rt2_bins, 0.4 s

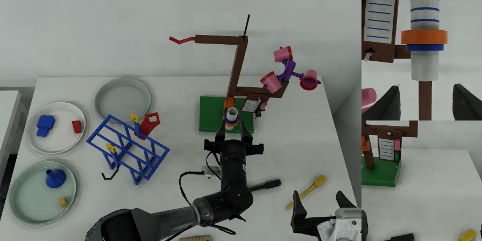R 190 -296 213, 94 -2 -34, -1 -100 2, 87. L 393 -133 173, 96 -10 -24, 10 99 -1, 38. Camera -12 5 912, 50 0 -87, 0 -100 0

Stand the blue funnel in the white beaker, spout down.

0 128 128 128 128 128 128 1 123 159 147 124 139 139 145
